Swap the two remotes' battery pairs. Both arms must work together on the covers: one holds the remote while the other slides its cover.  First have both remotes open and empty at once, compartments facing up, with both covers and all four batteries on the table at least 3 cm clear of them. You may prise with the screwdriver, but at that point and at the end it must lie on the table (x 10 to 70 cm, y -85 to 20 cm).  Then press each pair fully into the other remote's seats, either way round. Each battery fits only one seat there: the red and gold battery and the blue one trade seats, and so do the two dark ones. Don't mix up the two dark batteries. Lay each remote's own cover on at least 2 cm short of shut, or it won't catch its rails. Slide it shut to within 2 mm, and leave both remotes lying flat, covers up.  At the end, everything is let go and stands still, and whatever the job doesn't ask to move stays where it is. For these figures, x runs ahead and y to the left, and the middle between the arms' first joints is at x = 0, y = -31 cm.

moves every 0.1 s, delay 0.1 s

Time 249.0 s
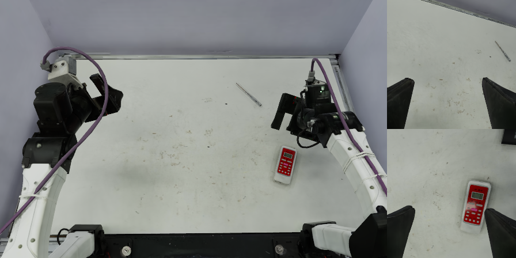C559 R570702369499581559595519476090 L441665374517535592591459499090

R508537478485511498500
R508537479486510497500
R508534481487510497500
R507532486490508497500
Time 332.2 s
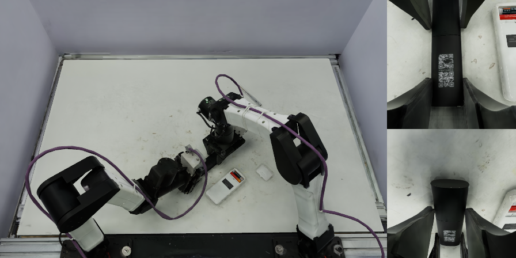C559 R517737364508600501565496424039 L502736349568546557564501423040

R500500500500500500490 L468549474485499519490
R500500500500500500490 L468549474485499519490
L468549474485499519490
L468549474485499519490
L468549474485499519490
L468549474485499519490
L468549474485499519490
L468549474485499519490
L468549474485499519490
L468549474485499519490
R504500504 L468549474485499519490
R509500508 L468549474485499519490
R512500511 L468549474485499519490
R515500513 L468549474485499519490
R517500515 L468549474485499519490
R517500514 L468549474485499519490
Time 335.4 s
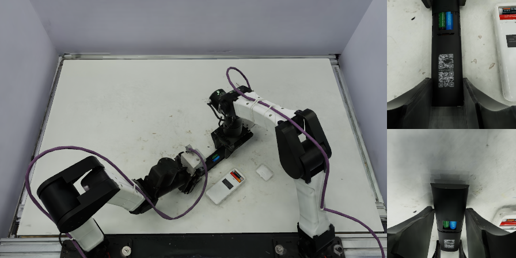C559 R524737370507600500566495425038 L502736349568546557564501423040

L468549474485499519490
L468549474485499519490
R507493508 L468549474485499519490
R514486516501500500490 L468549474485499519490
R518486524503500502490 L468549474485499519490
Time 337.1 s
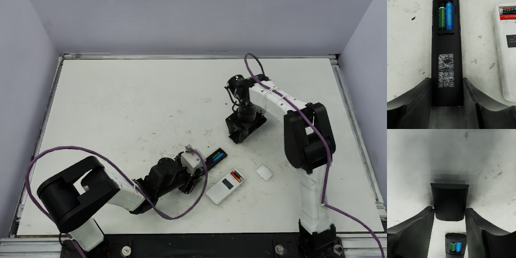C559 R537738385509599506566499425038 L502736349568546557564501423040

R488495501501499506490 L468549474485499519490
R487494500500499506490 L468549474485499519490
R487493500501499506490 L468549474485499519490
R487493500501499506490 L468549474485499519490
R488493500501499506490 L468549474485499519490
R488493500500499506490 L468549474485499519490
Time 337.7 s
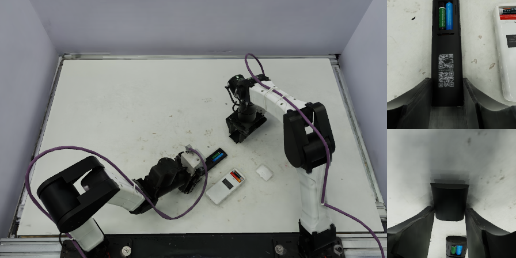C559 R537738386509599507566499425038 L502736349568546557564501423040

R489493499500499506490 L468549474485499519490
R491494499500499505490 L468549474485499519490
R494495499500499503490 L468549474485499519490
R496495499 L468549474485499519490
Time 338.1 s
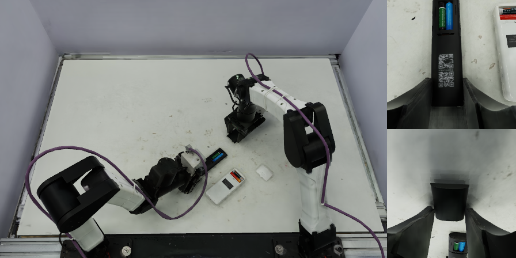C559 R535738386505600506566501425038 L502736349568546557564501423040

R498495500 L468549474485499519490
R500496501 L468549474485499519490
R500496501 L468549474485499519490
R500496501 L468549474485499519490
R500496501 L468549474485499519490
R501497501 L468549474485499519490
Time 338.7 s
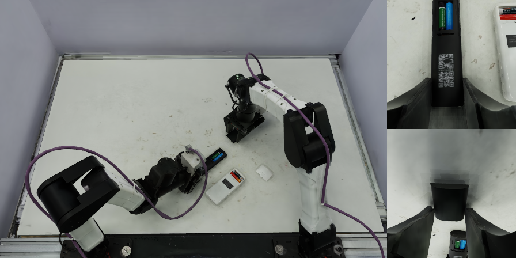C559 R534737386504600507566503425038 L502736349568546557564501423040

R501498500 L468549474485499519490
R501498500 L468549474485499519490
R501498500 L468549474485499519490
L468549474485499519490
L468549474485499519490
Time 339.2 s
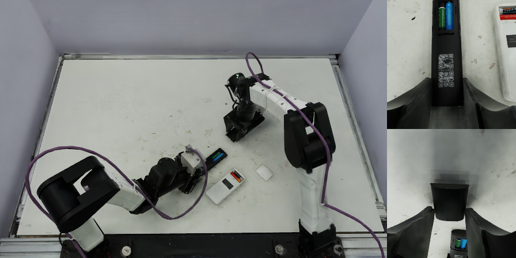C559 R534737386503600507566503425038 L502736349568546557564501423040

L468549474485499519490
L468549474485499519490
R501501499 L468549474485499519490
R501504498 L468549474485499519490
R501506498499500499490 L468549474485499519490
R502509497498500499490 L468549474485499519490
R502511496497500498490 L468549474485499519490
R502511496497500498490 L468549474485499519490
R502511496497500498490 L468549474485499519490
R502511497498500498490 L468549474485499519490
R502511497 L468549474485499519490
R502511497498500498514 L468549474485499519490
R502510496497500498513 L468549474485499519490
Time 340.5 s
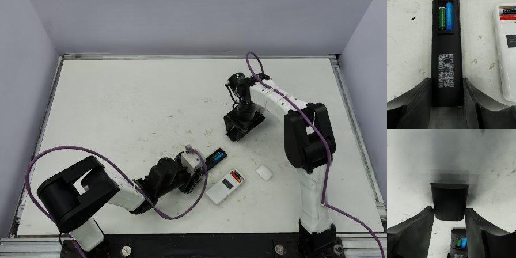C559 R534737386503600507566503425039 L502736349568546557564501423040

R502510496497500498511 L468549474485499519490
R502509496497500499500 L468549474485499519490
R501507497 L468549474485499519490
R500503498 L468549474485499519490
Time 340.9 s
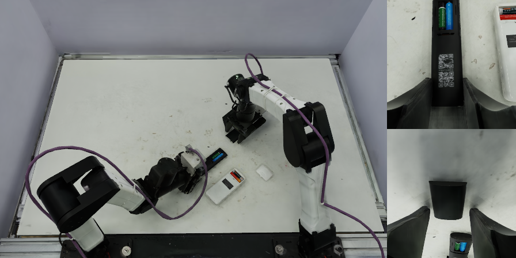C559 R535739386505600505566501425050 L502736349568546557564501423040

L468549474485499519490
L468549474485499519490
L468549474485499519490
L468549474485499519490
L468549474485499519490
L468549474485499519490
L468549474485499519490
L468549474485499519490
L468549474485499519490
L468549474485499519490
R500490499 L468549474485499519490
R500480499 L468549474485499519490
R500470500 L468549474485499519490
R499461502 L468549474485499519490
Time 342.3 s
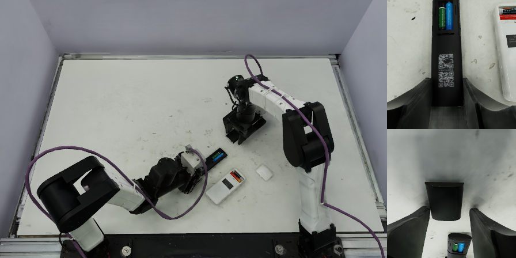C559 R535738384506600503566499425050 L502736349568546557564501423040

R499459514507494504495 L468549474485499519490
R501461522512489508495 L468549474485499519490
R503464528516483510490 L468549474485499519490
R503461535520481513493 L468549474485499519490
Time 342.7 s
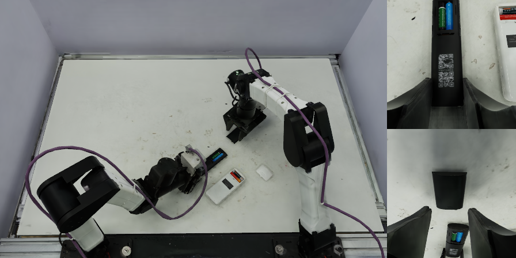C559 R535734386504600505571501430045 L502736349568546557564501423040

R504460540523480514490 L468549474485499519490
R504462540523479514494 L468549474485499519490
R502466540524478513495 L468549474485499519490
R501468540525477512500 L468549474485499519490
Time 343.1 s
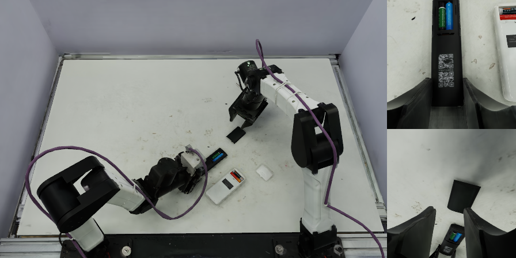C559 R537729395492598519581518444035 L502736349568546557564501423040

R501469539527477510500 L468549474485499519490
R500466541528477510500 L468549474485499519490
R500464542530478509500 L468549474485499519490
R500463544532478508500 L468549474485499519490
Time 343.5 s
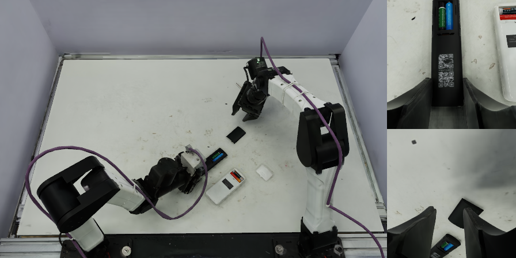C559 R538728403478592533589533468034 L502736349568546557564501423040

R501464543532478506500 L468549474485499519490
R501463544533479505500 L468549474485499519490
R501463545534479504500 L468549474485499519490
R501464543535480504500 L468549474485499519490
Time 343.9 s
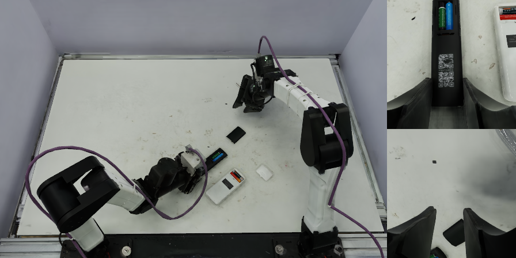C559 R539728411468583545592539492034 L502736349568546557564501423040

R502464543535480502500 L468549474485499519490
R502462543536480502500 L468549474485499519490
R501460545537481501500 L468549474485499519490
R502463544538481500500 L468549474485499519490
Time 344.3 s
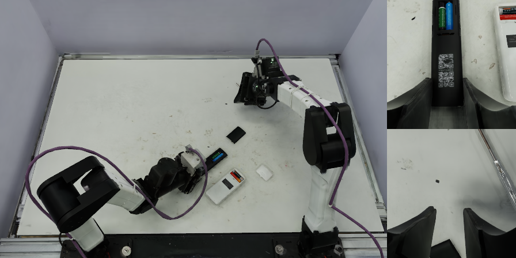C559 R540727419459572556591538517034 L502736349568546557564501423040

R502466543537482498500 L468549474485499519490
R502468542537483497500 L468549474485499519490
R502471542536484496500 L468549474485499519490
R503477540535484495500 L468549474485499519490
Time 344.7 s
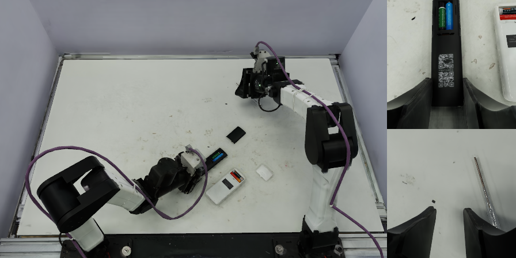C559 R541723427452557567588527539034 L502736349568546557564501423040

R504482538534484494500 L468549474485499519490
R505483536534485494500 L468549474485499519490
R504488532531487495500 L468549474485499519490
R503490527528489496500 L468549474485499519490
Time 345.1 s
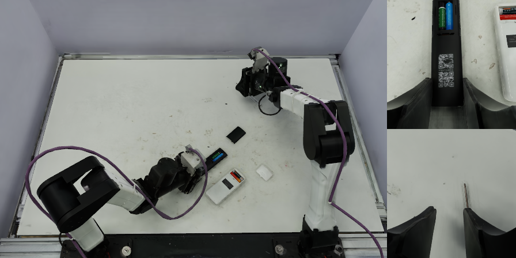C559 R542726434448546572584513553034 L502736349568546557564501423040

R502491522523491498500 L468549474485499519490
R501491517518493499500 L468549474485499519490
R502488514515495501500 L468549474485499519490
R502487512512497501500 L468549474485499519490
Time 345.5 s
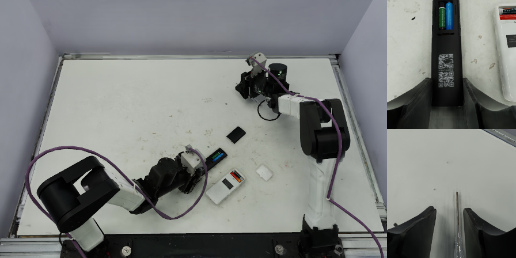C559 R542730438444539573580503559034 L502736349568546557564501423040

R503489510510497502500 L468549474485499519490
R503490510509498502500 L468549474485499519490
R503493509508498502500 L468549474485499519490
R503494508508498502500 L468549474485499519490
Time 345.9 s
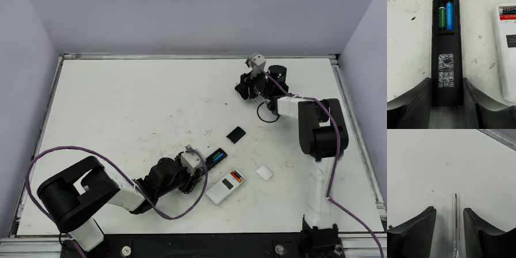C559 R542732438444536574580501560034 L502736349568546557564501423040

R503491508508498502500 L468549474485499519490
R503487508508498502500 L468549474485499519490
R503484508508498502500 L468549474485499519490
R503483508508498502500 L468549474485499519490
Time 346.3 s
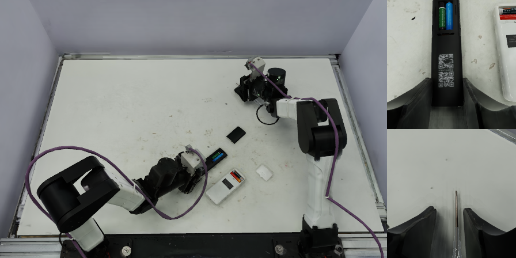C559 R542734438443536574580501560034 L502736349568546557564501423040

R503483508507498502500 L468549474485499519490
R503484508507498502500 L468549474485499519490
R503485507506498501500 L468549474485499519490
R502487506505499501500 L468549474485499519490
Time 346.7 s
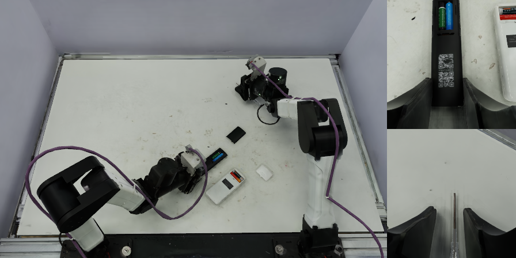C559 R543732439442533575579500561034 L502736349568546557564501423040

R500491504503499500500 L468549474485499519490
R498493503 L468549474485499519490
R499494503 L468549474485499519490
R499495503 L468549474485499519490
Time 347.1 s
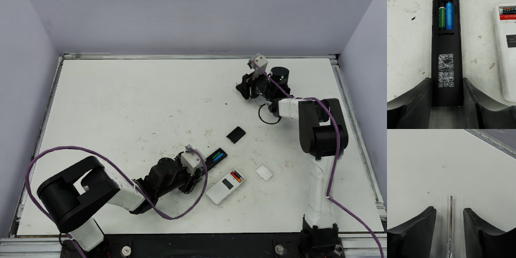C559 R543731440442531575579499562034 L502736349568546557564501423040

R499495503 L468549474485499519490
R499496502 L468549474485499519490
L468549474485499519490
L468549474485499519490
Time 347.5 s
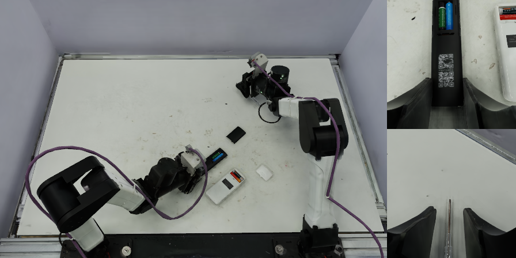C559 R543730441442530575579498562034 L502736349568546557564501423040

L468549474485499519490
L468549474485499519490
L468549474485499519490
L468549474485499519490
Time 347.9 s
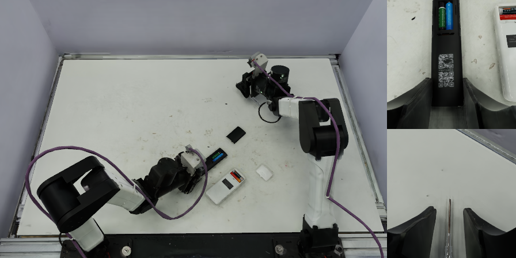C559 R543730441442531575579499562034 L502736349568546557564501423040

L468549474485499519490
L468549474485499519490
L468549474485499519490
L468549474485499519490
R500500503 L468549474485499519490
R499501506 L468549474485499519490
R499501506 L468549474485499519490
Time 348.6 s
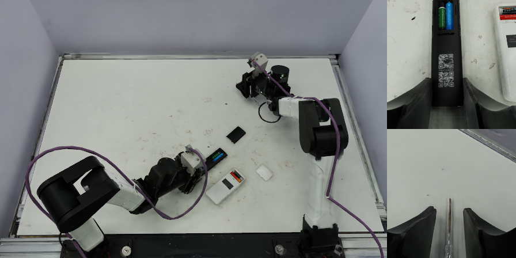C559 R543729441442530575579498562034 L502736349568546557564501423040

R499505503 L468549474485499519490
R500511499 L468549474485499519490
R501514498497501500500 L468549474485499519490
R500514498 L468549474485499519490
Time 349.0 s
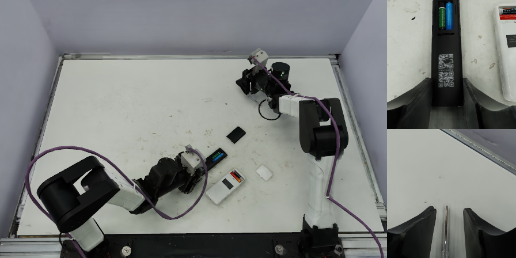C559 R543727443441529576579497562034 L502736349568546557564501423040

R500514498 L468549474485499519490
R500513498 L468549474485499519490
R500510498 L468549474485499519490
R500505498 L468549474485499519490
L468549474485499519490
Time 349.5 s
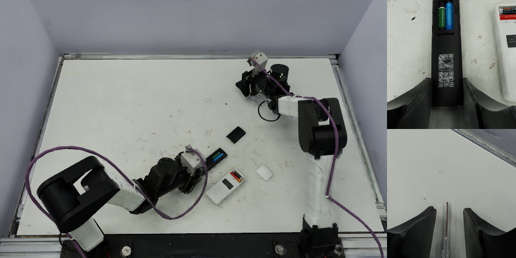C559 R543730442442530575579498561034 L502736349568546557564501423040

L468549474485499519490
L468549474485499519490
R499505497498499500500 L468549474485499519490
R498509496497498500500 L468549474485499519490
R498510496497498500500 L468549474485499519490
R498512496497498500500 L468549474485499519490
R498513496497498500500 L468549474485499519490
R498513496497498500500 L468549474485499519490
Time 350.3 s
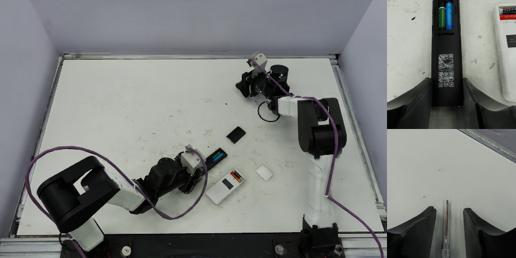C559 R543732442442532575579499561034 L502736349568546557564501423040

R499513496497498500500 L468549474485499519490
R498512496497498500500 L468549474485499519490
R499513496497498500500 L468549474485499519490
R498510496497498500500 L468549474485499519490
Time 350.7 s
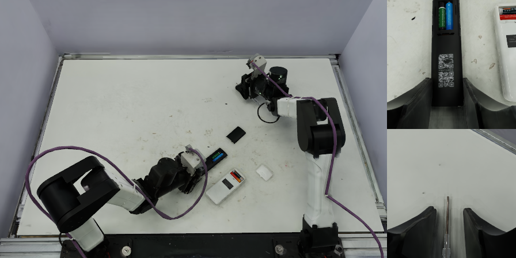C559 R543735442442533574579500561034 L502736349568546557564501423040

R498507497 L468549474485499519490
R498505497 L468549474485499519490
R498503497 L468549474485499519490
R498504497 L468549474485499519490
R498504497 L468549474485499519490
R498504497 L468549474485499519490
R498503498 L468549474485499519490
R498503498 L468549474485499519490
R499503498 L468549474485499519490
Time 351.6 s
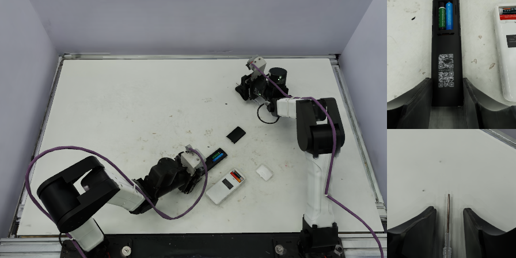C559 R543736441442534574579500562034 L502736349568546557564501423040

R500503498 L468549474485499519490
R500503499 L468549474485499519490
R501503499 L468549474485499519490
R501503499 L468549474485499519490
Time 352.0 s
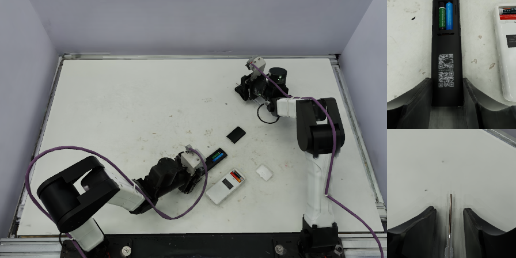C559 R542736441441534573578501563034 L502736349568546557564501423040

R501503499 L468549474485499519490
R501503499 L468549474485499519490
R500503499 L468549474485499519490
R500503499 L468549474485499519490
R500503499 L468549474485499519490
R501503500 L468549474485499519490
R501503500 L468549474485499519490
R500503499 L468549474485499519490
R500503499 L468549474485499519490
R500503499 L468549474485499519490
R501503499 L468549474485499519490
R501503499 L468549474485499519490
R500503499 L468549474485499519490
R500503499499501500466 L468549474485499519490
R500503499499501500466 L468549474485499519490
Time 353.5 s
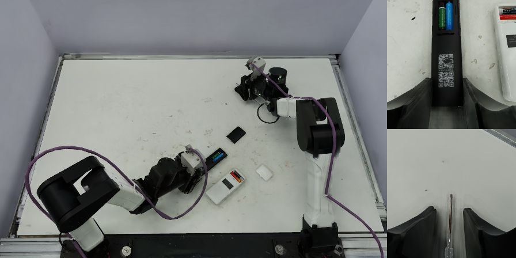C559 R542736441441534573578501563021 L502736349568546557564501423040

R501502499499501500479 L468549474485499519490
R501502499 L468549474485499519490
R501502499 L468549474485499519490
R501502499 L468549474485499519490
R501502499 L468549474485499519490
R501502499 L468549474485499519490
R501502499 L468549474485499519490
R501502499 L468549474485499519490
R501502499 L468549474485499519490
R500502499 L468549474485499519490
R500502499 L468549474485499519490
R500502499 L468549474485499519490
R500502499 L468549474485499519490
R500502499 L468549474485499519490
R500502499 L468549474485499519490
R500489499 L468549474485499519490
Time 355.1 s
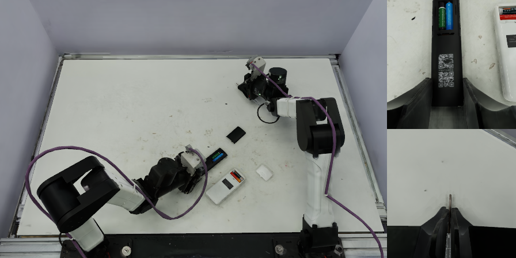C559 R542736441441534573578501563002 L502736349568546557564500423040

R500477499 L468549474485499519490
R500465499 L468549474485499519490
R500452500 L468549474485499519490
R495453487496499496498 L468549474485499519490
R490453477493498493498 L468549474485499519490
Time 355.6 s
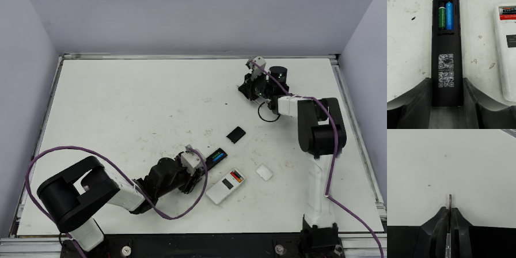C559 R543736438441542570578506562002 L502736349568546557564500423040

R489453482497498493498 L468549474485499519490
R485453478497496491498 L468549474485499519490
R485453477497495489498 L468549474485499519490
R490453486502496491498 L468549474485499519490
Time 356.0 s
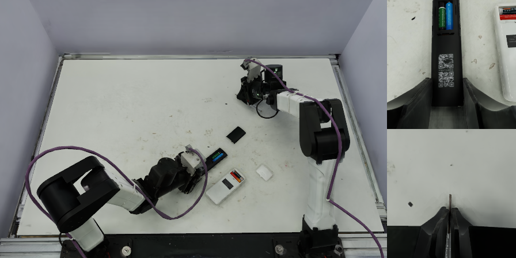C559 R540736426445559559578512561003 L502736349568546557564500423040

R488452483500495490498 L468549474485499519490
R487452481500494488498 L468549474485499519490
R490452490503495491498 L468549474485499519490
R487453485502493489498 L468549474485499519490
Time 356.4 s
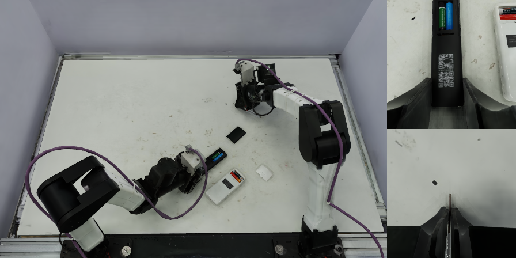C559 R537736417449572548578513562003 L502736349568546557564500423040

R487453483501492488498 L468549474485499519490
R486452479499491485498 L468549474485499519490
R483452474498490484498 L468549474485499519490
R483453473498489483498 L468549474485499519490
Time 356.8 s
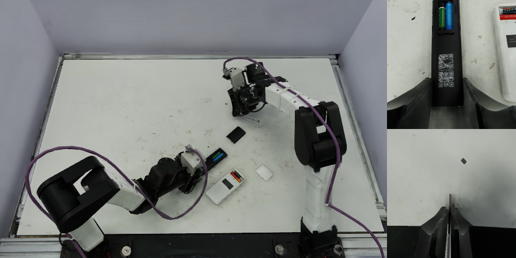C559 R533734405459586531575512565003 L502736349568546557564500423040

R485456473498489483498 L468549474485499519490
R487460473499488482498 L468549474485499519490
R489466473498488482498 L468549474485499519490
R489472472497487481498 L468549474485499519490
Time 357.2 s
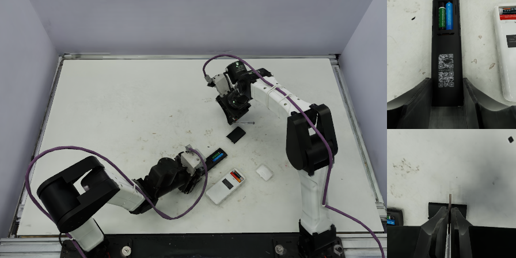C559 R528728392474595517569506572003 L502736349568546557564500423040

R489476473496487481498 L468549474485499519490
R489481473496487481498 L468549474485499519490
R490482472496486481498 L468549474485499519490
R490481471496486481498 L468549474485499519490
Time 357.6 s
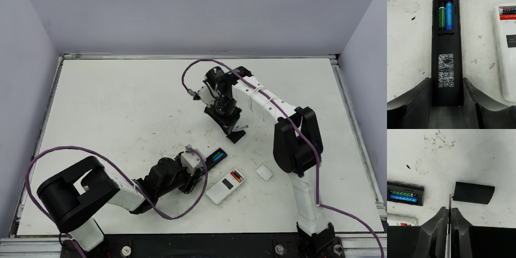C559 R524727380494600504561501579003 L502736349568546557564500423040

R490480474497486482498 L468549474485499519490
R493480485500489488498 L468549474485499519490
R495485487501490489498 L468549474485499519490
R495487491501492491498 L468549474485499519490
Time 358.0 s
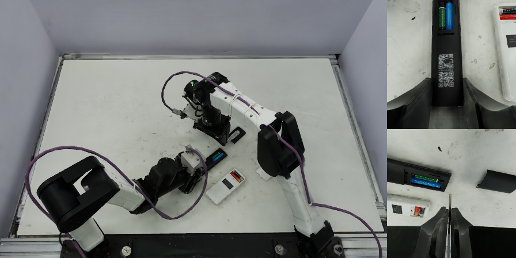C559 R522726370512599495550498586002 L502736349568546557564500423040

R493489494502492492498 L468549474485499519490
R491489499503494496498 L468549474485499519490
R492493502505495500498 L468549474485499519490
R494494507506497503498 L468549474485499519490
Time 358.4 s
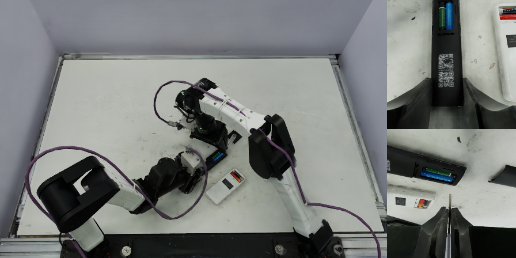C559 R522727365523597491545497589002 L502736349568546557564500423040

R494496511507498504498 L468549474485499519490
R493497512508499505498 L468549474485499519490
R491498513508499506498 L468549474485499519490
R491500513508499506498 L468549474485499519490
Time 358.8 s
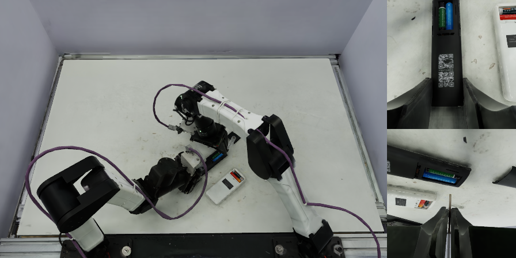C559 R522729365524597491545497589002 L502736349568546557564500423040

R491498514508499506498 L468549474485499519490
R490496514508499506498 L468549474485499519490
R490493514508499506498 L468549474485499519490
R491492513508499506498 L468549474485499519490
